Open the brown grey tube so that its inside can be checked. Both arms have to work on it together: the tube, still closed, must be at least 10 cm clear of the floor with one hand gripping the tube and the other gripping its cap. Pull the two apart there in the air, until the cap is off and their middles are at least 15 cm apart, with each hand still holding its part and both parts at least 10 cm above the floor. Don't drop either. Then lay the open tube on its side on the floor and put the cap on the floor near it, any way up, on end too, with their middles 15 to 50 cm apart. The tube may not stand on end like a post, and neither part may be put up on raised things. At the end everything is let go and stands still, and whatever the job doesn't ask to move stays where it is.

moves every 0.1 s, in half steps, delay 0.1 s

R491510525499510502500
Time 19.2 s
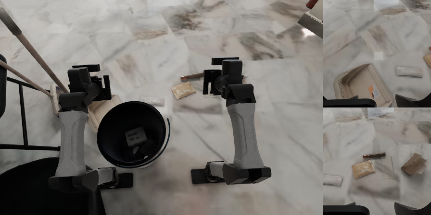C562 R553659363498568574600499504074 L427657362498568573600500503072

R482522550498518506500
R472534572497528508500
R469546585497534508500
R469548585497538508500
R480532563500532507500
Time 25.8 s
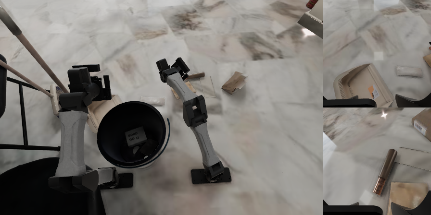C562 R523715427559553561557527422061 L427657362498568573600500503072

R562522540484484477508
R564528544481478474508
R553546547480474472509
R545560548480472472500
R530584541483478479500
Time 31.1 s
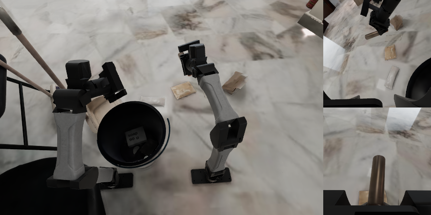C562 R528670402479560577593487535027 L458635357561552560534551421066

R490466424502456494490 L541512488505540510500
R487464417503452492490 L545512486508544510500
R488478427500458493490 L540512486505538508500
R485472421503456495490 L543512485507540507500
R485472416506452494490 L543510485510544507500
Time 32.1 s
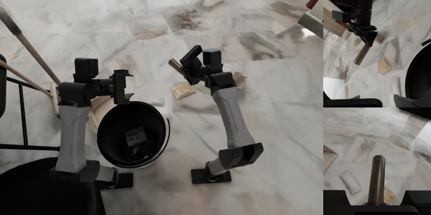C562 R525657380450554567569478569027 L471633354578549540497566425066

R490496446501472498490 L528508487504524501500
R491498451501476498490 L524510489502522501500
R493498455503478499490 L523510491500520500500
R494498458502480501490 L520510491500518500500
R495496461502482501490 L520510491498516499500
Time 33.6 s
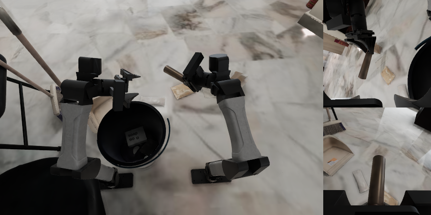C562 R522652369437550559553473580027 L476631350584545529483574435066

R499508483497494501490 L507516497493504500500
R499506483497494501490 L507516497493504500500
R499506483497494501490 L507516497493504500500
R499506483 L507516497493504500500
R500506486 L507516497493504500500
R500506486 L506514499493502500500
R500506486 L503514502493502500500
R499504487 L502510501
R499504487 L502510501
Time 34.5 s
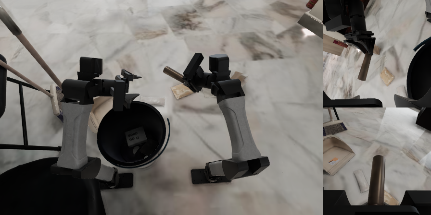C562 R522653369436551558552473581027 L477632350585546527482572433066

R499504487 L500506500
R500504488
R500504488
R499502487
R499502487
R500502488
R499502487
R499502487
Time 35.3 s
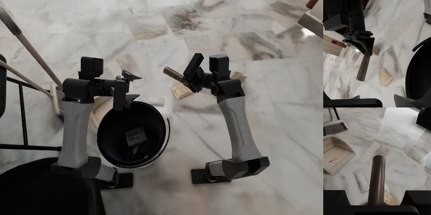C562 R522653368436551558552474581027 L477633350585546526482571432066

R499502490
R499502490
R499502490
R488498475506484499490 L519504508503500499500
R476494460511472498490 L539508513506502499500
R467490452517462497490 L563516524511504498500
R462486449519456496490 L571516530516502498500
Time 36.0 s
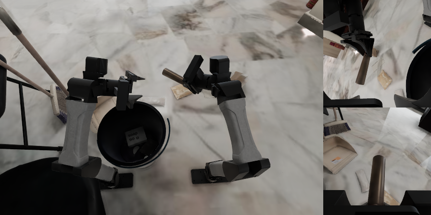C562 R522652366433550555547471583027 L481635350586546522480570432066

R467490462516464498490 L546498528518496498500
R466494464513464499490 L541488529519492496500
R468498465511466498490 L538486530518490495500
R467498462511466498490 L540492526515492495500
R471498464511470498490 L538496522512492496500
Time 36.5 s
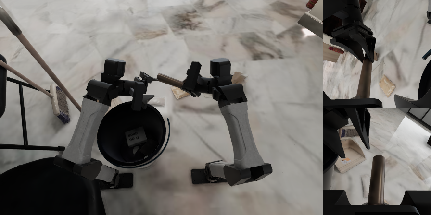C562 R517650360423545545528461588027 L494641354587545520477573435066

R476498468510476499490 L530496524511490498500
R480498472507480500490 L524498523508490498500
R484500477504484501490 L519496519507492500500
R485502483503488499490 L514500519506492499500
R487502487500490500490 L514506519503492499500
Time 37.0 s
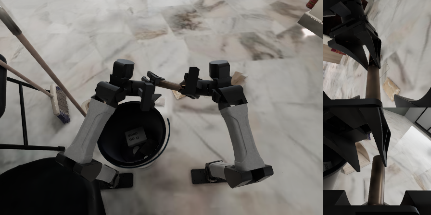C562 R514649357419544540519456588027 L500641355587543522478576438066

R490502489500492500490 L516510520503492499500
R493502488499494502490 L512510518502492501500
R492502490 L511510517500494500500
R494502491 L508508517500494500500
R494502491 L506508516500494500500
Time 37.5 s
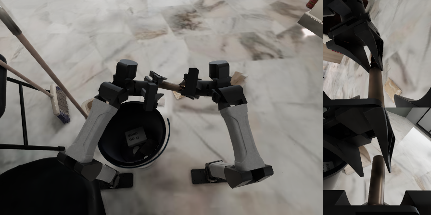C562 R514649357419544538518456588027 L502642356587543523479576438066

R494502491 L506506513502494501500
R494502491 L505504510502494501500
R494502491 L504504512502494501500
R494502491 L502504511500494500460
R494500494 L501504513501494498460
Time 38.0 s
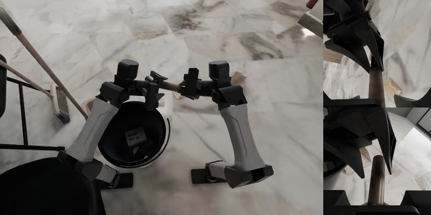C562 R514649356418544538518456588027 L502642356587543523479576438060

R496500495 L502504511501494498460
R497500498 L502504511502494501468
R495500497 L501504510502494501472
R496498495 L501502510503494499472
R496500495 L501502510503494499472
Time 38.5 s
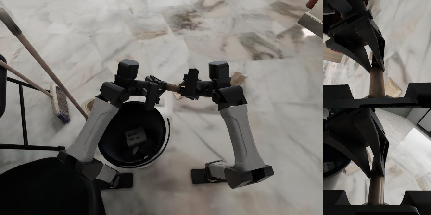C562 R513649356418544538517456588027 L502643356587543523479576438029

R495498497 L501502510
R495498497 L501502510
R496498495 L501500510
R496496495 L499500509
R494496494 L500498507
R494496494 L500498507
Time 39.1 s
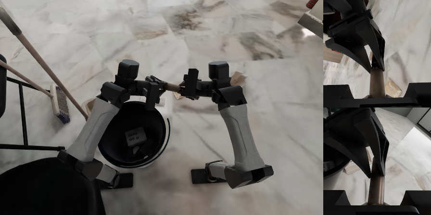C562 R514650356419544538517456588027 L503643357587543523479576438029

R494496494 L499498509
R494496494 L499498509
R494496494 L500498507
R494496494 L500498507
R494496494 L500498507
R494496494 L500498507
R493496496 L500498507
R495496497 L500498507
R495496497 L500498507
R495496497 L500498507
R495496497 L500498507
R495496497 L500496507
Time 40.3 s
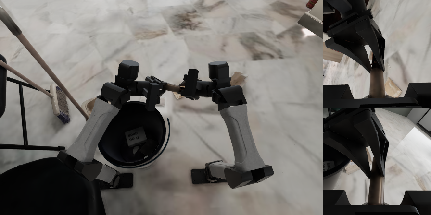C562 R514650356419544538517456588027 L503643357587543524480576438029

R495496497 L500498507
R495496497 L500498507
R495496497 L500498507
R495496497 L500498507
R495496497 L500498507
R495496497 L500498507
R495496497500498500516 L500496507
R495496497500498500516 L500496507
R495496497500498500515 L500496507
R505498503 L499496504
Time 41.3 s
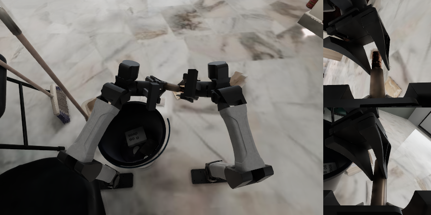C562 R512649355417543535515456589043 L502643357586543526481575437029

R512502508499506497500 L501494503
R513506506498506496500 L499494504
R513508506498506496500 L499494504
R513508506498506496500 L499494504
R523510505498506496500 L499494504
R530510505498506496500 L499494504
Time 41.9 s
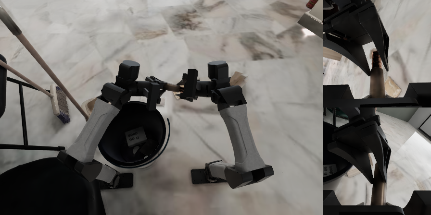C562 R511648355416541535515455588041 L503644357586544526481575437029

R534510503496508495500 L499494504
R531514504497508493500 L501494503
R536516504497510491500 L501496503
R540518505497510491500 L501496503
R543518504495512490500 L501496503
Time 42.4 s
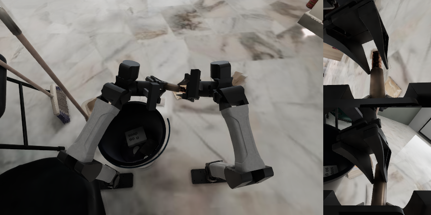C562 R512647354414539533513455588041 L503643357586543526481575437029

R539518506495512490500
R536520507495512490500 L500496500
R535520509495512490500 L498496499
R533520512495512490460 L499496497
R530520512498512489460 L499496497
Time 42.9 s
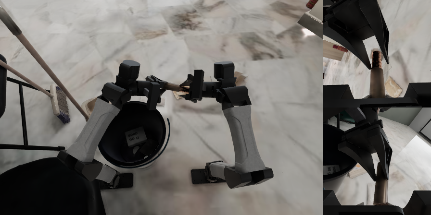C562 R515646353414539532513455588035 L503643358586543526481576437029

R528524511493514488472 L500494500
R527532510489514491494 L499492502
R526532515490514489500 L498494499
R527528517493514488500 L498498496
R527528517493514488500 L496500495
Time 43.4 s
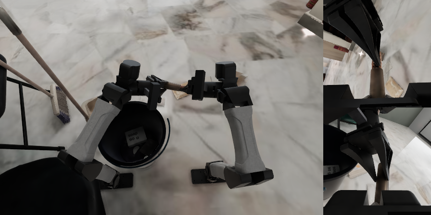C562 R515646353413538532512455588000 L503643358587542527481577438029

R527528520495516490500 L497500493
R527526520495516490500 L497502493
R526526522495514490500 L497502493
R526526522496514488500 L497502493
R526526522496514488500 L497502493
R526526522496516488500 L497502493
R528526523496516488500 L497502493
R530526524496516488500 L497502493
R530526524496516488500 L497502493
R528526523496516488500 L497502493
R528526523496516488500 L497502493
R528526523496516488500 L497502493
R530526524496516488500 L498502492
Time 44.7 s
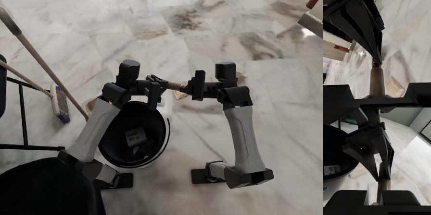C562 R515646352413539531512456589000 L503643358586542527481577439029

R530526524496516488500 L500500493
R528526523496516488500 L500498493
R528526523496516488500 L502496494
R528526523496516488500 L501496496
R530526524496516488500 L501496496
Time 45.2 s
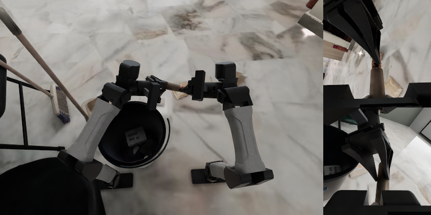C562 R515646352413539531512456589000 L503644358586543527481576438029

R528526523496516488500 L501494496
R528526523496516488500 L503496495
R528526523496516488500 L503496495
R530526524496516488500 L503494495
R530526524496516488500 L503494495
R526524522498514489500 L503494495
R525524524498514489500 L503494495
R522506514498514489500 L503494495
R517488506498514489500 L503494495
R518488509498514489540 L502496497
R519498515498516489540
R520522520493516488540
R522530521490516489523
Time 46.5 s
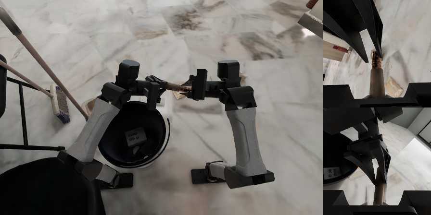C562 R515641350413538533513454588048 L503643358587543526481576438029

R521530523492514487505
R521528523493514488500
R522528524493514488500
R521526526495514490500
R521526526495514490500
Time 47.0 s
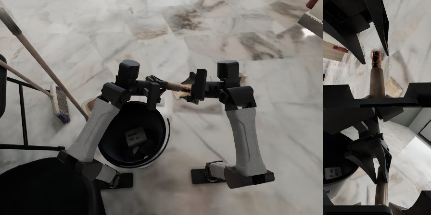C562 R515641350413538532513455588052 L503643358587543526481576438029

R521536533495514490500
R520546539495514490500
R520550542495514490500
R519548544498514489500
R518540543500514488500
R519538541502514489500
R520536539502514489500
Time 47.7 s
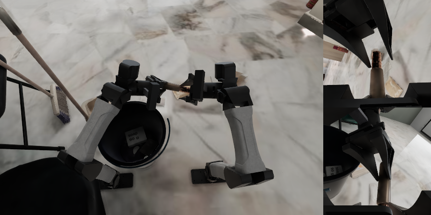C562 R515646351414540531513458590052 L503643358587543526481576438029

R520536539502514489500
R520534535502514489500
R520532532502514489500
R521530530500514488500
R521526526499514490500 L502496501
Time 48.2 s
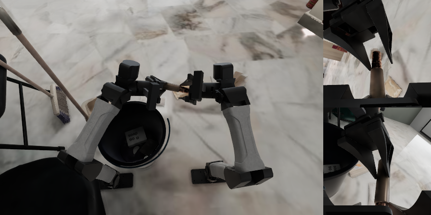C562 R514649353414539531513457589052 L503643357586543526481576438029

R521524526499514490500
R521524526499514490500 L502496501
R521524526499514490500 L502496501
R520524525499514490500 L502496501
R521524526499514490500 L502496501
R521524523499514490500
R521524523499514490500
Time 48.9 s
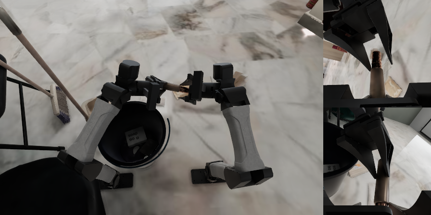C562 R514649354414539532513456589052 L503643358586543526481576438029

R521524523498514489500
R522524521498514489500
R522524521498514489500
R522524521498514489500
R522524521498514489500
R522524521498514489500
R520522520497512491500
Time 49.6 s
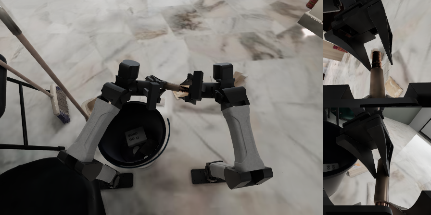C562 R515650355415540533514456589052 L503643358587543526481576438029

R516520515498510492500
R510516511497506493500 L498504499
R506514509498506496500 L498506496
R506508509 L496506495
R506508509 L498508496
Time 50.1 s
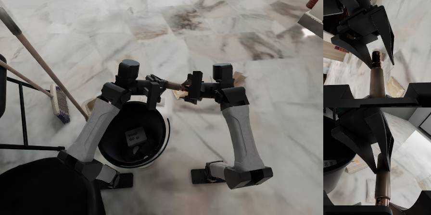C562 R516651355417543535515456589052 L503642358587542527481577439029

R506504509 L498506496
R505502508 L498506496
R505502508 L498506496
R505502508 L498506496
R505502508 L498506496
R510502511 L498506496
R513500513 L498506496
R515498514 L498506496
R515498514 L498506496
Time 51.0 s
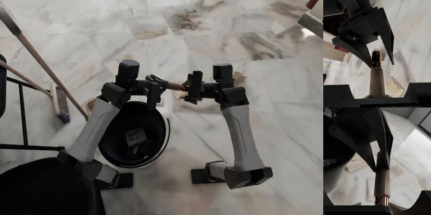C562 R518652356418543537517457589052 L503643358587542526481577439029

R511496512 L498504499
R506490506503496499460
R503488502503496499460
R500488500504496501461
R498488499503496502478
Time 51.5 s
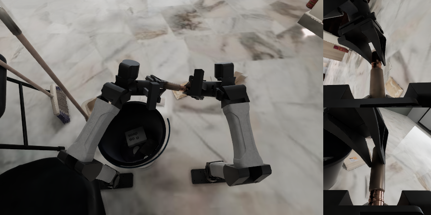C562 R519653358419545537517458589023 L503643358587542526481576438029

R498488499503496502478
R498488499503496502478
R498488499503496502490
R498488499503496502490
R498488499503496502490
R498488499503496502490
R497490501504496501490
R497490501504496501490
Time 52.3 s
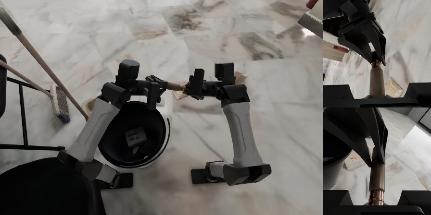C562 R519653358418545537517459589023 L503643358587542526481576438029

R497490501506496502490
R497490501506496502490
R497490501506496502490
R497490501506496502490
R496490499504496501490
